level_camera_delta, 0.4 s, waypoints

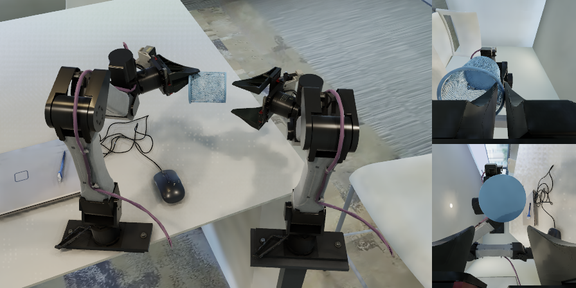R 57 732 883, -84 1 55, 0 100 -1, 87. L -56 696 937, 88 -4 47, -6 -100 3, 11. Camera 938, 0 71 70, 100 0 0

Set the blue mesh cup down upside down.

R450499543499497501500 L498497499501502499489
